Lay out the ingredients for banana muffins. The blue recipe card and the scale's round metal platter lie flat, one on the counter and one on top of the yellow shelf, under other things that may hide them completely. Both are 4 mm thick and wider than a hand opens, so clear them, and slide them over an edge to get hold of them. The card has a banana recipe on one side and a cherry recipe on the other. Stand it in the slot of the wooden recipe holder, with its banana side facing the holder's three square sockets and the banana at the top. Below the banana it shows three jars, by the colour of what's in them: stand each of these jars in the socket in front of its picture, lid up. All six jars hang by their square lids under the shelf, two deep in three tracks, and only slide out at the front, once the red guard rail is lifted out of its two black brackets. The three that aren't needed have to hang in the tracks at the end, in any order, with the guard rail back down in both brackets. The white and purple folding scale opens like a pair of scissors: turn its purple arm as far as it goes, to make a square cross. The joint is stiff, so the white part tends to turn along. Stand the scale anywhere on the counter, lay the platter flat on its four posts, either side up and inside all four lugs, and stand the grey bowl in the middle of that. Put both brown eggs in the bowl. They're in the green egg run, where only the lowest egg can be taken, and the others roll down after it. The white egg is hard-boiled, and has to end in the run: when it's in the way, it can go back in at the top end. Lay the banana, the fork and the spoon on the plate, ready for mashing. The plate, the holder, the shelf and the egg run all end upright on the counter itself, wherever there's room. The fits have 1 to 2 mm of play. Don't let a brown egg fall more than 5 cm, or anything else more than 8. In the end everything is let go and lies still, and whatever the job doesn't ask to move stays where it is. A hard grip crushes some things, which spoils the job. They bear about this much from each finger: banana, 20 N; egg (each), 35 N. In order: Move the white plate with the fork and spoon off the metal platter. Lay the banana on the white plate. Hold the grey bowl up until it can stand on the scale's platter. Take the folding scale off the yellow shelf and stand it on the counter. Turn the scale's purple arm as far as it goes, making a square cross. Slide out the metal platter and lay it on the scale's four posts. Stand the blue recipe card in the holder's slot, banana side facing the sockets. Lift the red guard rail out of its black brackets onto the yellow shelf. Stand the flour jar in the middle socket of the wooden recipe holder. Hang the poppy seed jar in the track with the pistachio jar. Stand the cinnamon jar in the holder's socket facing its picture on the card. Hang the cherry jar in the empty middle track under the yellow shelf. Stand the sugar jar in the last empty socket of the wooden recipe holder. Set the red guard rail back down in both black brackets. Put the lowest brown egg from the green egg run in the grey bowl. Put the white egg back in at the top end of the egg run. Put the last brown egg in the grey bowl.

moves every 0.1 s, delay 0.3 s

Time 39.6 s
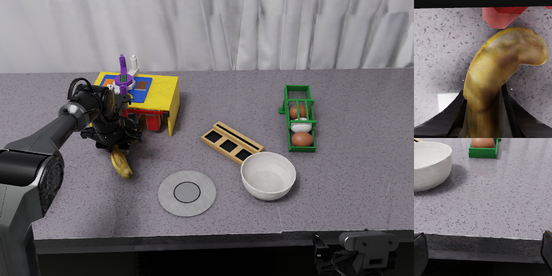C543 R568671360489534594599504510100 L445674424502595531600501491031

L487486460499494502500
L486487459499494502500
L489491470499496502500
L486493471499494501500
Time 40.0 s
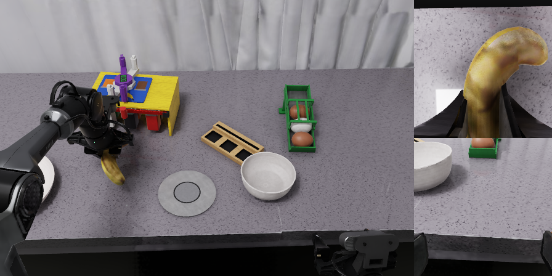C543 R568671360489534594599504510100 L441667410500595532600500498031

L481495469499492501500
L477495464499490501500
L471496465499488502500
L467498467498487502500
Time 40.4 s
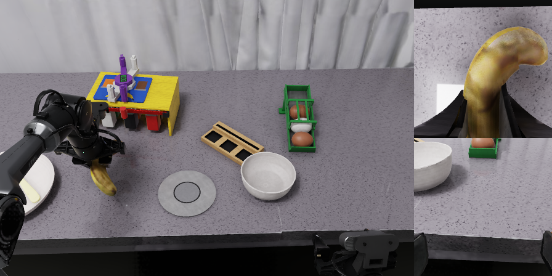C543 R568671360489534594599504510100 L438663401499595532600501503031

L465501468498486502500
L463503471498485501500
L462504473498484501500
L461505475497485501500
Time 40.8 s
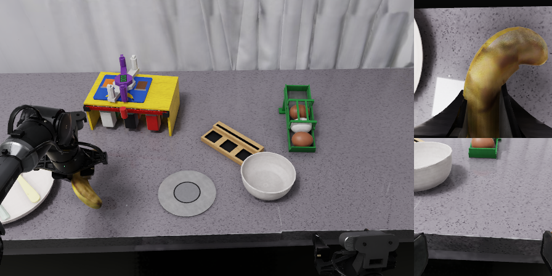C543 R568671360489534594599504510100 L429660388494594532599501517031

L461506476497484500500
L461507476497483499500
L468507480497485498500
L467507490498486498500
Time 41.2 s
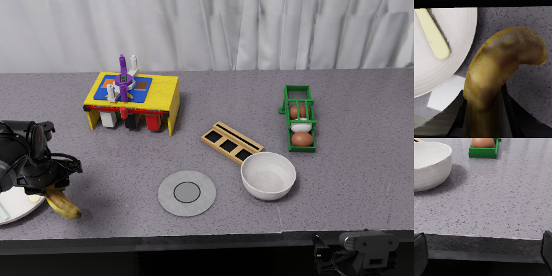C543 R568671360489534594599504510100 L416660379488594531594501535031

L463506500500487499500
L459505506501487500500
L460508517500489501500
L461510526499490501500
